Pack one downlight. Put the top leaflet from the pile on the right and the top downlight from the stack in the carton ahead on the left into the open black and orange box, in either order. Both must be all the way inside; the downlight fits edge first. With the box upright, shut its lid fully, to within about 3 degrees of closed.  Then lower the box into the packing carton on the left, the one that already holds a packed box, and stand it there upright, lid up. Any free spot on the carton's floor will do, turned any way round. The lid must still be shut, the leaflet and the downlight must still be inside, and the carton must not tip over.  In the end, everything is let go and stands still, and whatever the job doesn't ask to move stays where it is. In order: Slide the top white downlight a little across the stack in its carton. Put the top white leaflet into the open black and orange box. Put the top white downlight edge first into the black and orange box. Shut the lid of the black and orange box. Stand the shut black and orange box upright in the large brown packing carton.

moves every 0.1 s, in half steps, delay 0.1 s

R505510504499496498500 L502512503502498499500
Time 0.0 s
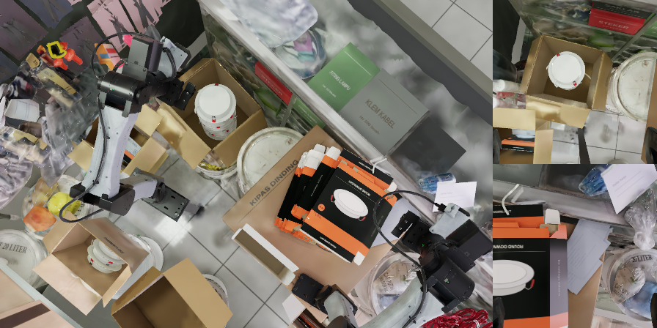C580 R608730254523589539584502446098 L459728346526587542584500446098

R511520507496492498500 L505524509504496500500
R519548512491478496500 L509558515504490500494
R529566518489466493500 L514580524506484499494
R538592524483450491500 L519608535508478498491
R544604532481438488500 L525624550511472496494
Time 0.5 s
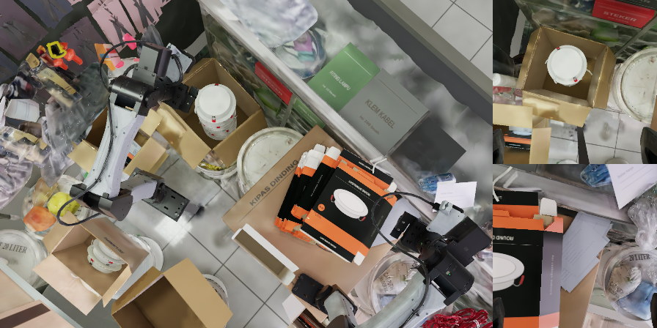C580 R611741254518592534590498457098 L460744347523589540587500450090

R547610537482428485500 L527638561513468495491
R549610536483424482500 L529640569515466494493
R551610535482422481500 L529636573517464493490
R551608535482422481500 L531636577519464493494
R549598532482430481500 L532636574519464493491
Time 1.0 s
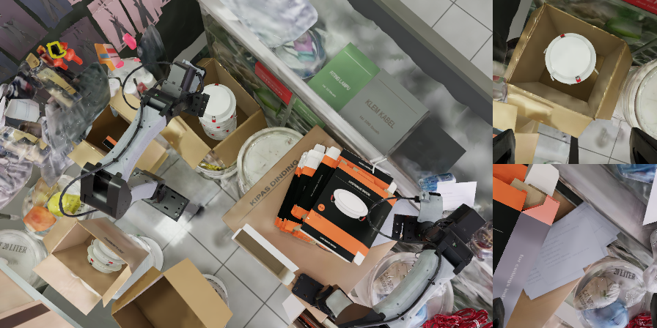C580 R618765258509597524600491499098 L463778353513590541594502466075

R544588527483436482500 L532632574521464492494
R535560519489452486500 L532630574521464492490
R526542513493464488500 L532630574521464492493
R512516509498476492500 L531620579523470491492
R501502506500484496500 L528610583522474490495
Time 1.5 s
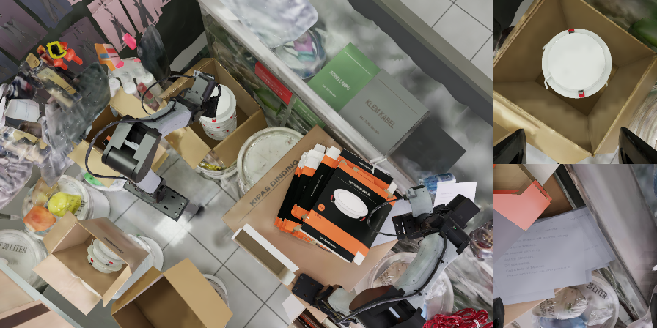C580 R624777261510597520595484527098 L468811362504590544599504483061

R499500503499492498500 L521596587522480490493
L519588591520486491495
L518574594520490491494
L515570589518492492500
L511552566515496494500
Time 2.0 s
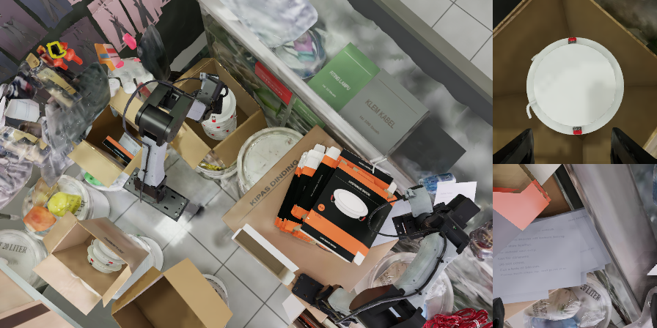C580 R624777261511597520594484529098 L470833374503587549600502491051

L509538546510498497500
L504516523506500499500
L504504511
L500502504
L498504501
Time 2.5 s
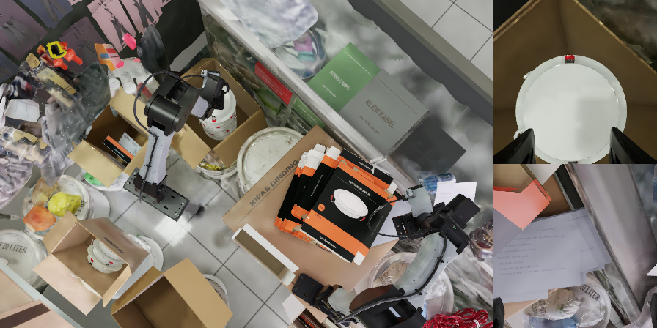C580 R624777261511597520594484530098 L471837378504585552600500493051

L497506499
L496506498
L496506498
L496506498
L496506498
L496506498
L496506498
L496506498
L496506498
L496506498
L496504498
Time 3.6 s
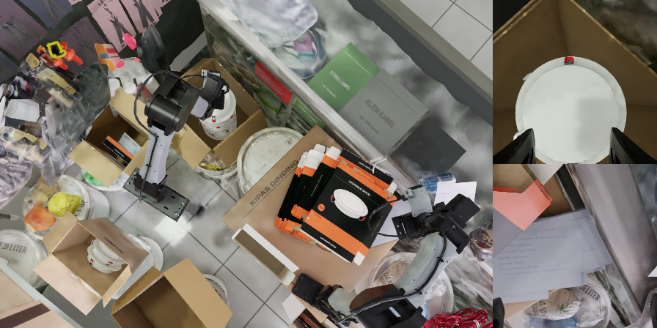C580 R624778262510598520594484530098 L471838378504585552600500492051

hold
hold
hold
R502506503500500500477 L499510505497500502500
R503514505500500500477 L497518511495500503500
R507528508500502500460 L501536534494502501495
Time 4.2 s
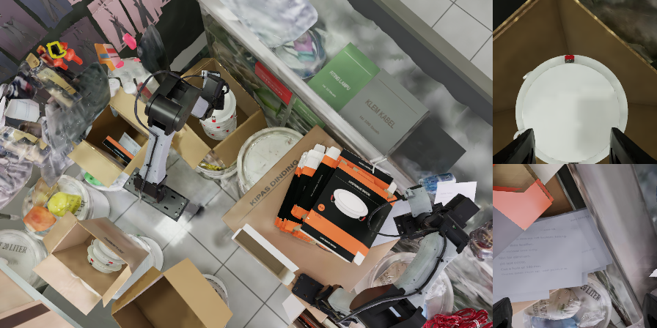C580 R624778262510598519594485531076 L471839379504586552600501492051

R511538510502502499463 L504550554496502500495
R513550511502504499462 L506564566494504501494
R511560507502504499480 L506570566491506501500
R512566505502504499492 L510568564491508501495
R514568504 L511566561493508500500
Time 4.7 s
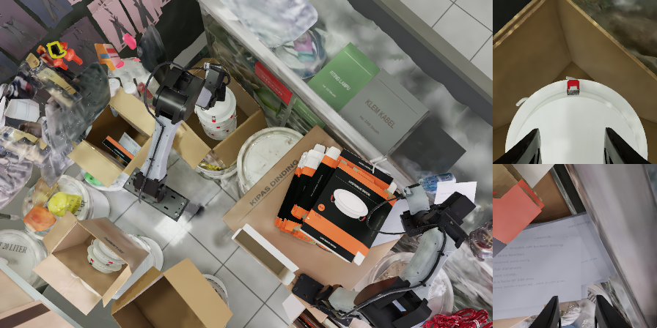C580 R625786263509598518594485531024 L471852393502586551600502492042

R516564504 L509562543495508499500
R518560503 L511560526495506499500
R517548501 L508552509495506499500
R514540501 L509546507496504498500
R512534500 L507526489
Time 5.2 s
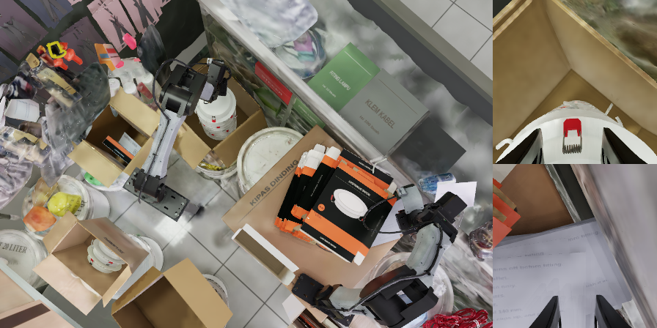C580 R627796264509598519594485531024 L472863400503587550599503489041

R508534498 L503510470
R506534494 L501504455
R505534492 L500502444495502499500
R503526494 L497500439491502501500
R501520495 L498500434491502501500
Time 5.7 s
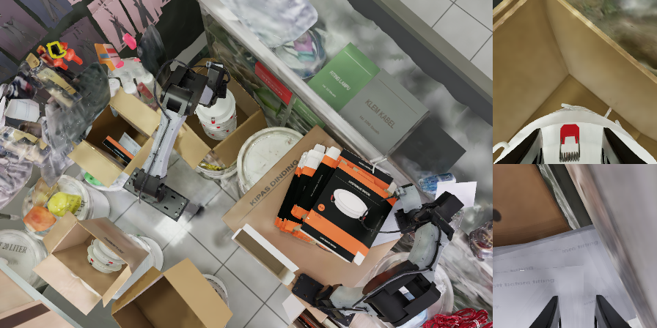C580 R628800265510598519594484531024 L472863397505584555599501490041

R500518493 L498482445488502503500
R502516492 L497464455484502505500
R502516492500502500476 L499448459488514514508
R502516492500502500476 L502434460494528522508
R502518492500502500491 L502430448506552538522
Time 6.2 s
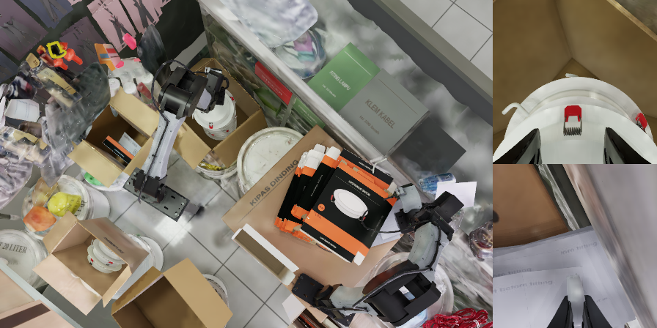C580 R628800266511597520594483531008 L469859388502587549599506485048

R500516488498502501493 L504430440513572550518
R496502486499502503493 L502432433518586559527
R493490483498504504493 L503430438521592562518
R494476485498502501493 L506432443524594560522
R497464490500502500493 L509434444526594559513
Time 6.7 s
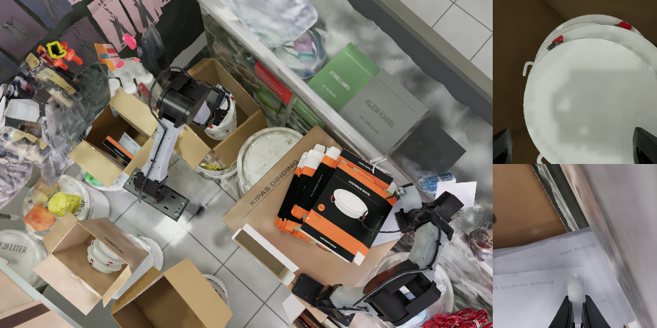C580 R628800265510598520594484531008 L467851368497587550571537440089

R499474491 L509452432524590556509
R503488494 L510466419521588555500
R506494494 L510480419521582551500
R506494494 L512490426520576546500
R506494494 L518508475520552530500
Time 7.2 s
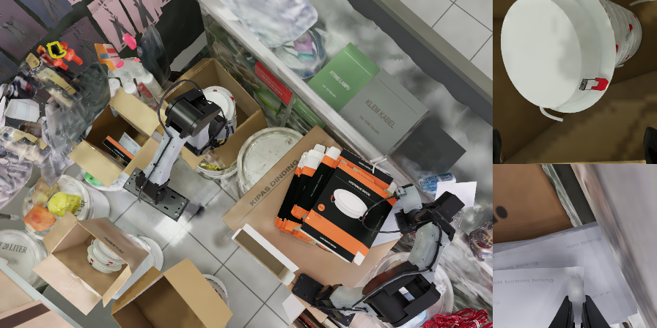C580 R627799265509598518594486531008 L465849348497582557512557418097

R504494495 L519524517516532516500
R504494495 L523532554515514503500
R506494494 L520536565514506496500
R505494492 L513532550509504495500
R506494494 L509528534504504495500
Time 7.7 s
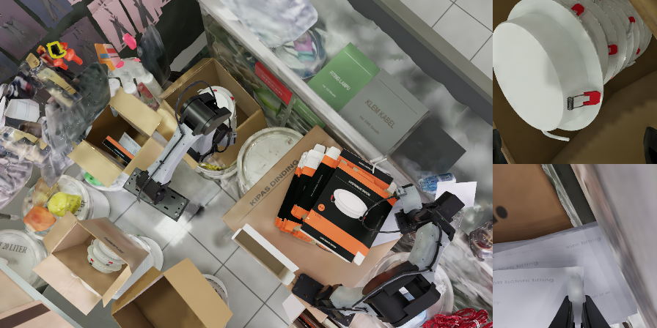C580 R627799265509598518594486531008 L467857353498578563497563422097

R504494495 L512510521503504494500
R504494495 L513504511501504495500
R506494494 L510500501
R505494492 L509500499
R505494492 L508500498
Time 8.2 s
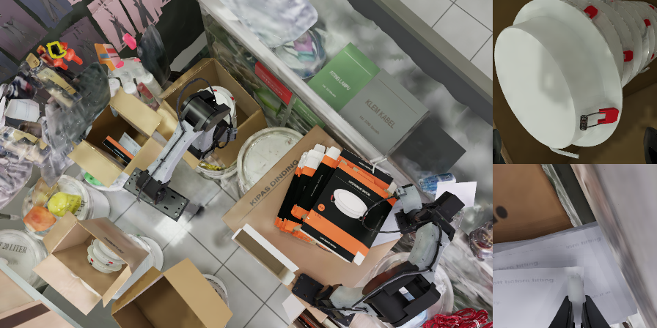C580 R627799265509598518594486531008 L468858356499576565496565424097

R506494494 L508500498
R506494494 L508500498
R504494495 L509500499
R504494495 L506500499
R506494494 L506500499
R505494492 L506500499
R506494494 L506500499
R504494495 L506500499
R504494495 L506500499
R505494492 L506500499
R505494492 L506500499
R505494492 L504500500
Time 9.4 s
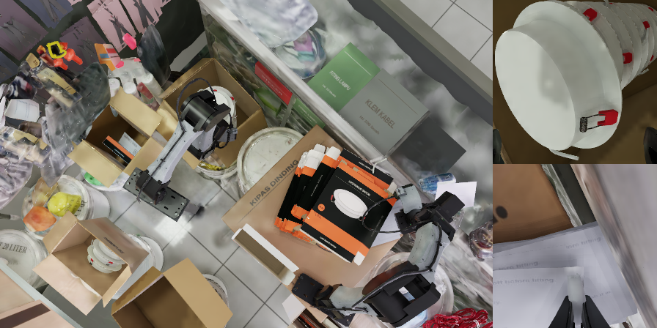C580 R627799265509598518594486531008 L469858356501577564496564424097

R504494495
R504494495
R502494496
R501494495
R501494495
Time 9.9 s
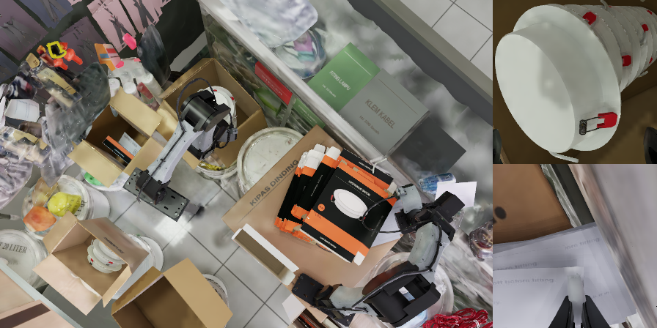C580 R627799265509598519594485531008 L469858356501577564497564423097

R502494496
R502496496
R502496496
R502496496
R502496496
R502496496
R502496496
R502496496
R501496497
hold
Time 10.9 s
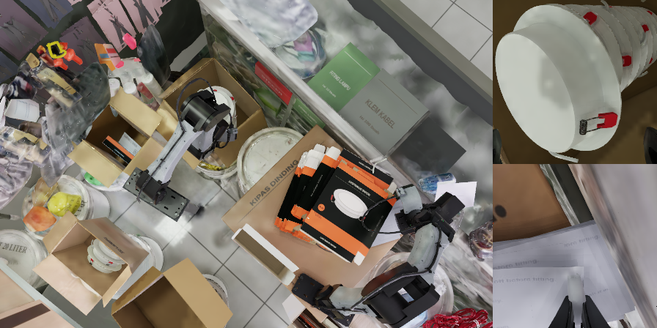C580 R627798264510598519594484530008 L469858356501577564497564423097

hold
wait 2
R496490498 L500508504
R494476497 L499516510
R486452496 L496526516
R478432494 L496536521
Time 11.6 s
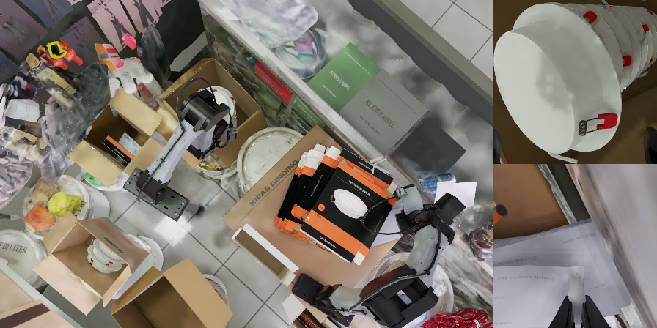C580 R627795264511597520594483530008 L469859358502576565499565424097

R475410496 L491540517
R476396498 L487544510497504506500
R470384497 L483542503493504509500
R464378491494500506493 L491532508497504506500
R459376478497510506493 L491528508498504508500
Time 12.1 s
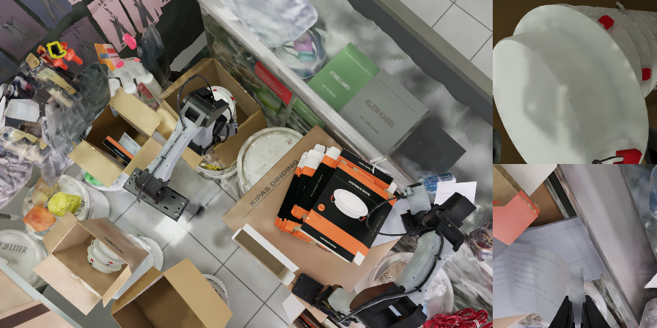C580 R625775264514596523594480529008 L469864363503575567501567425097

R453376467501518506493 L493526509498504508500
R443378447509536504493 L494524510498504508500
R441376440514548501493 L495520512497504506500
R438376439519556500493 L497516506497504506500
R438378446521556499493 L496512498496504505500
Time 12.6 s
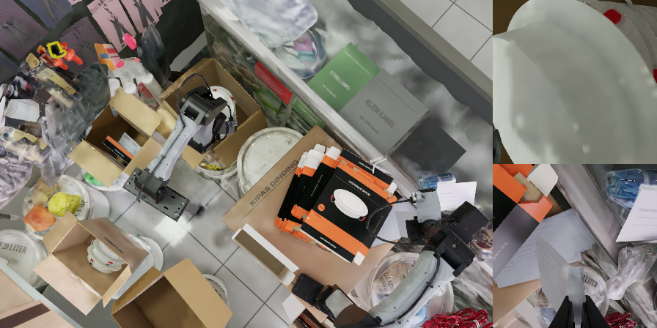C580 R618752257521594527596475511008 L468867366502574567500567426097

R421396477523538503493 L496512493496504505500
R404414503522522506493 L495512491496504505500
R380432534521498508493 L495512491496504505500
R369440550519484509493 L496512493496504505500
R361444547521474511493 L496510493496504505500
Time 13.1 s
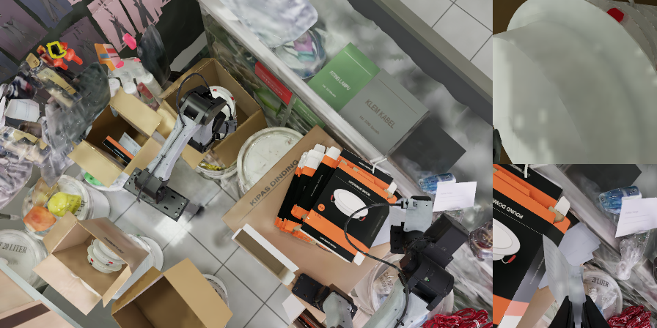C580 R596731258524587542597474499008 L468867367502574567500567426097

R358442540523470512493 L496510493496502505500
R354440521523468515493 L498510492497502506500
R350436510524466516493 L498510492496502505500
R349436489521466520493 L498510492496502505500
R353440475519464524493 L498510492496504505500
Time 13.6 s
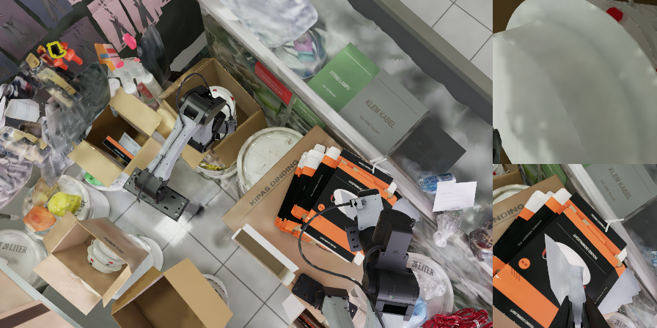C580 R564720262501581559595480525008 L468867367502574567499567426097

R360446455515464526493 L498510492498504504500
R363448441512462528493 L498510492498502504500
R370456426507460531493 L498508492498502504500
R379458418502460531493 L499508494
R398472414493464527493 L499508494
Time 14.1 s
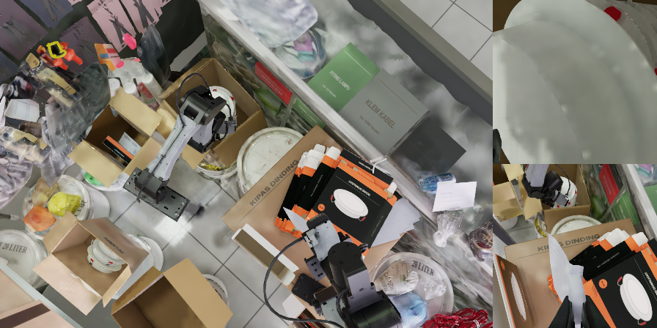C580 R537712250470574560584491553008 L468867367502574567499567426097

R411482416488466523493 L499508494
R430512432483476510493 L499508494
R445536446479482501493 L499508494
R463554473478492490493 L499508494
R474562492479500484493 L500508496
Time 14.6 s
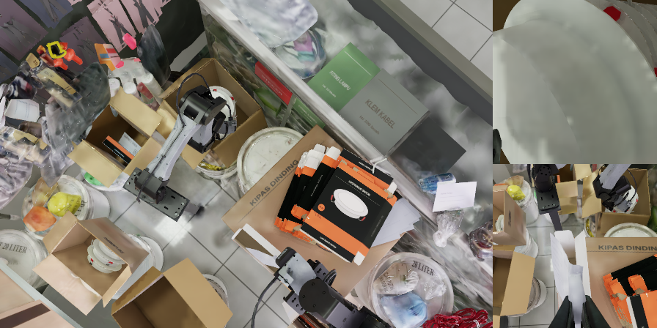C580 R520714232450576541567505574008 L468868366502574567499567426097

R481560504483502482493 L500506496
R479562508484502481493
R483550510488502484493
R483536510492500486493
R489510509498500497493
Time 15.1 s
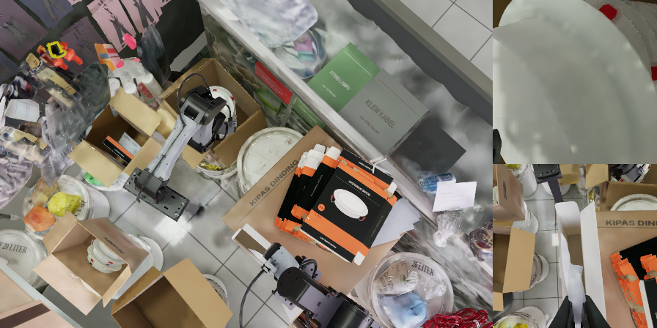C580 R518725233460586533569504573008 L468868366502575567499567425097

R496488505505502504493
R498486504505502504493
R496488505505502504493
R492492507
R491492508
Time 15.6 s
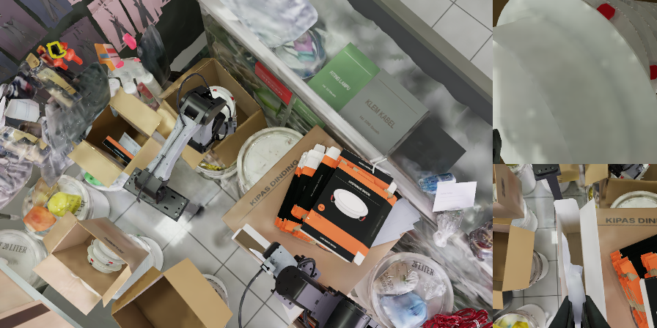C580 R519725233459585533569505572008 L468868366501575566498566425097

R491492508
R491492508
R491492508
R491492508
R491492508
R492494507
R494494506
R495494503
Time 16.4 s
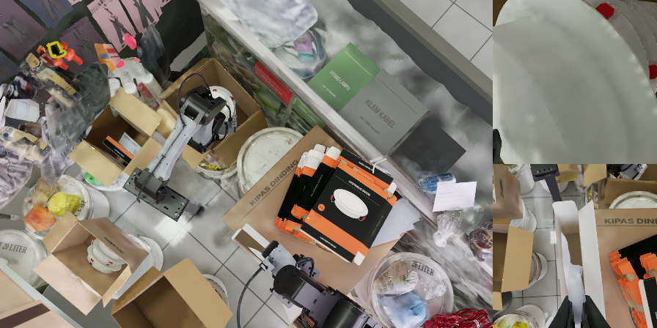C580 R518725233460585534569504572008 L468868366501575566498566425097

R495494503
R495494503
R495494503
R495494503
R495494503
R497494502
R498496501
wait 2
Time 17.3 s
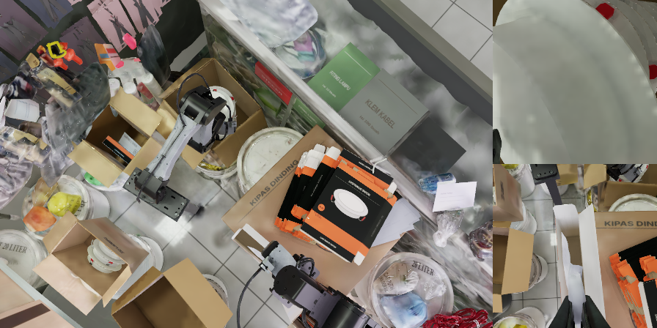C580 R518724234459584535569504572008 L468868366501575566498566425097

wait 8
R505504504499498498493 L500496504498500501491
R509508507500496496493 L501494506498500501491
R510520508498492492493 L498488492502502503470
R510530508495488487493 L497482479506502503475
R502552503487488482493 L499466479511502503470
R494572501480490477493 L500462477509502504481
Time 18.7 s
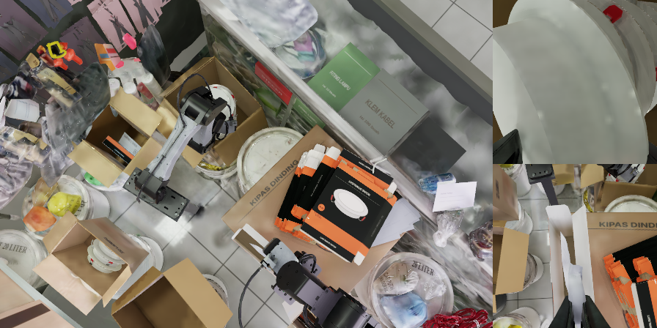C580 R519725236462586535568501573008 L468865366501570571498571430064

R489584497473492474493 L502456487510502501476
R488584495473494474493 L501458490507502500483
R488586488472496472493 L498460492505500501480
R488588484471496471493 L497464495504500502484
R487590478468496470493 L495464496504500502481
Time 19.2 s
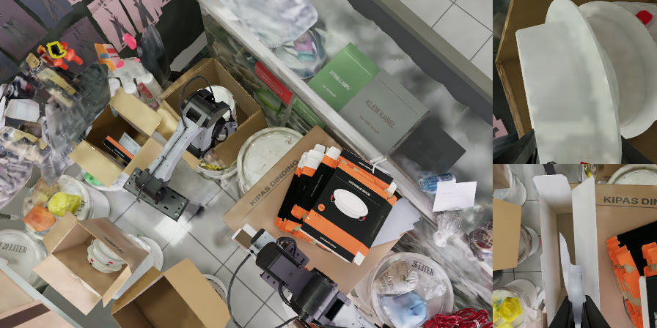C580 R517739237475594522567500575008 L469857367502563578499578437045

R487592478468498470493 L495464496504502502483
R491584480473500474493 L495462499505502504481
R494574482476502479493 L495458508505500504482
R496562486479502484493 L495456515504500502479
R497556488483502487493 L494456517504498502480
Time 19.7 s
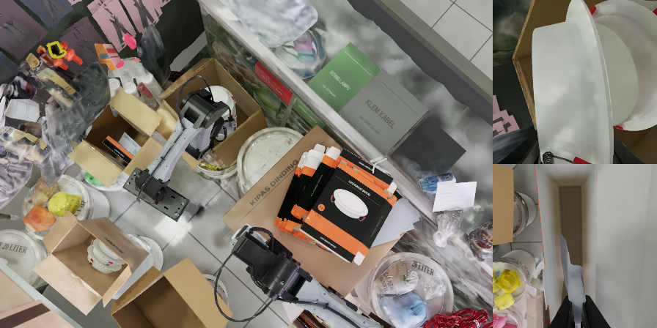C580 R513754236491599508566500575008 L469850367502560580498580440037

R501550486484500489493 L495458508502500503473
R506544483484500489493 L496460498500500504475
R516532479486500488493 L498460492499500503466
R526524478486500485493 L503458494503500501466
R526518478487500487493 L510464508507500496466
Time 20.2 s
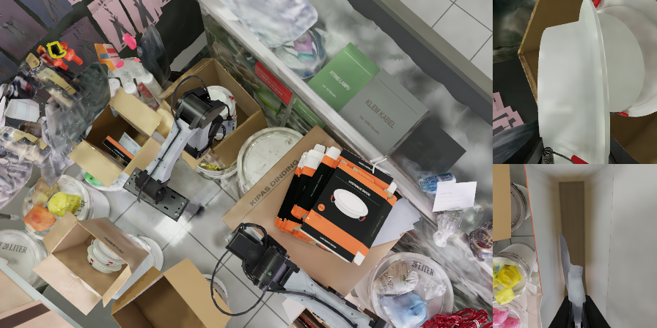C580 R511759236494600505566500575008 L467847365500563578495578437035

R526518478487500487493 L515470521511500491490
R525518476486500488493 L515472529511498491490
R525518476486500488493 L515472526511498491490
R525516476487500487493 L514472524511500491490
R526516478487500487493 L511472519510498494490
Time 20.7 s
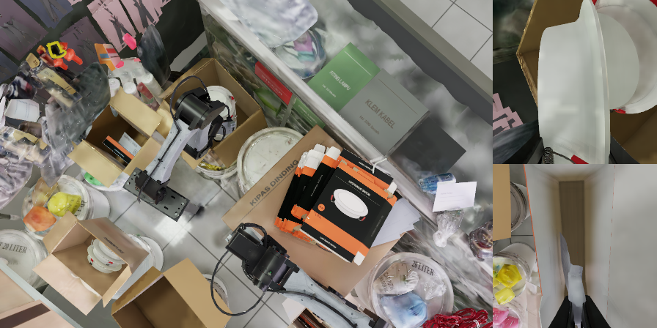C580 R511759236495600505566500575008 L467847364501563577494577437035

R526518478487500487493 L511472519510498494490
R524518479486500488493 L508472518510498494490
R523516477486500488493 L508472521510498494490
R524516479486500488493 L509472520510498494490
R524516479487500487493 L508472518510498494490
R524516479488500488493 L508472518510498494490
R524516479488500488493 L509472520510498494490
R524516479488500488493 L509472520510498494490
R524516479488500488493 L509472520510498494490
R524516479487500489514 L517446525515500491490
R521512481489500490506 L522420529521504485490
R514506485491500493500 L521398511516514488490
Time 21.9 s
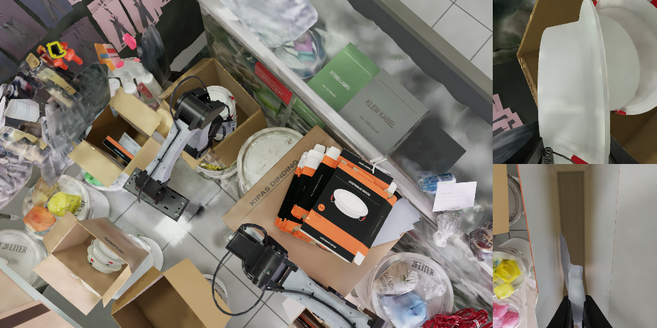C580 R513761235498600502566499575017 L468845365502563578495578437035

R510504489492500495500 L517386490510522489490
R515476482497500502500 L515374470505530492490
R520450474501500509500 L517368458501538495490
R521416476514498520500 L528364446497542499490
R518386480525498530500 L541362439497546502490
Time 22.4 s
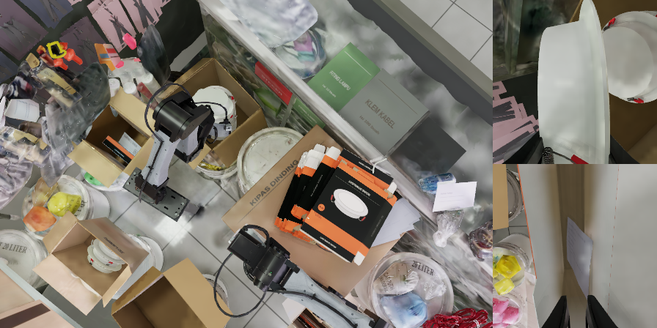C580 R515757233496600504566500576014 L468822357517562577487579440035

R530368473535498544513 L556356434493548504490
R546362468542498552513 L564362423487548510490
R574396449540492555530 L555376409480548517490
R592424436535488559523 L545390404475546524490
R596456427537482555536 L535396398474544527490
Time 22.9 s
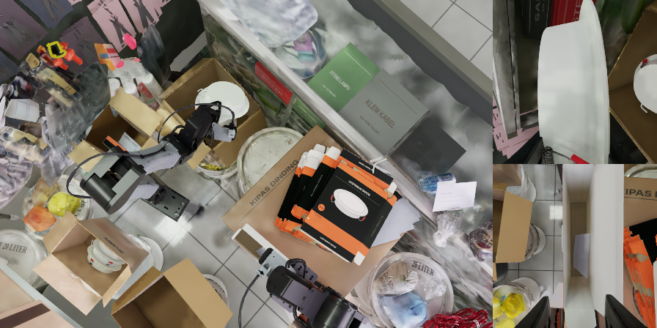C580 R526733224460588527562504579048 L483786347541557571473582449035

R587472423541478554524 L531398396474544527490
R567480425546474550532 L531390398476544526490
R553484432551476547520 L531378403478544522490
R528486449544478535517 L536380407480544521490
R511486463536478525507 L538386408478542522490
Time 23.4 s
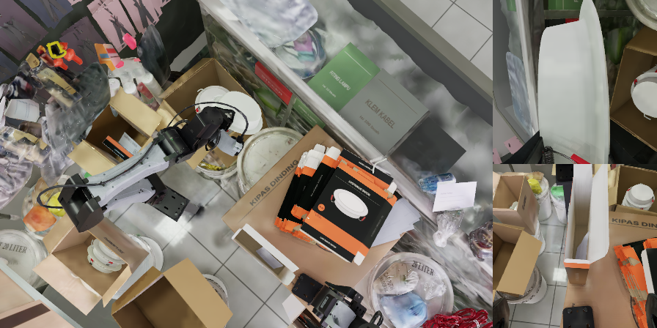C580 R545732208433560544555499584095 L493760331551569551450572452035

R492466491527484519500 L545400399471538515490
R482448508525492518500 L547406391467532508490
R481450511519494517500 L550414375459522497490
R485456509516496516500 L554414368449512488490
R488464507513498513500 L552418360442506488490
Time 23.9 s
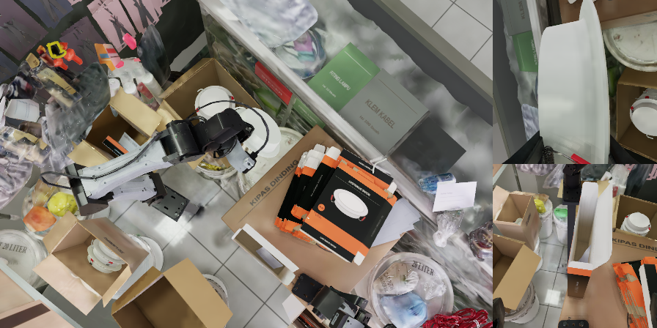C580 R545729207428552546551494586098 L507739311558577525438562453035

R490468506512498512500 L546420357437502488490
R491470505511498510500 L534420350435500492490
R491472505510498508500 L523420347434498495490
R491472505510498508500 L510422343434498502490
R493472504510498508500 L499424340432498507490
